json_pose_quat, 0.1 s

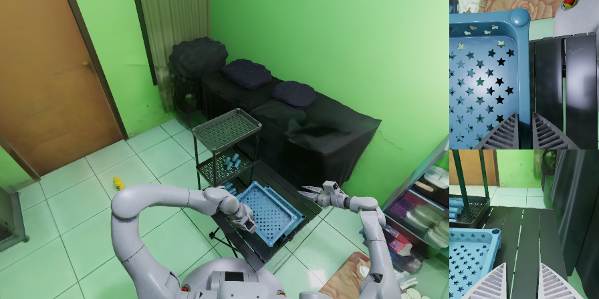R 611 -355 136, 58 62 -53, 73 -69 0, 34. L 381 -67 146, 14 -41 -90, -63 67 -40, 12. Camera -125 59 1187, 70 2 -72, 5 -100 2
{"right": {"position": [0.611, -0.355, 0.136], "rotation": [0.192, -0.804, -0.346, -0.444], "gripper": 0.034}, "left": {"position": [0.381, -0.067, 0.146], "rotation": [0.003, 0.342, -0.913, 0.221], "gripper": 0.012}}

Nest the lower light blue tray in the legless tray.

{"right": {"gripper": 0.035}, "left": {"position": [0.393, -0.076, 0.144], "rotation": [-0.002, 0.340, -0.911, 0.233], "gripper": 0.000}}
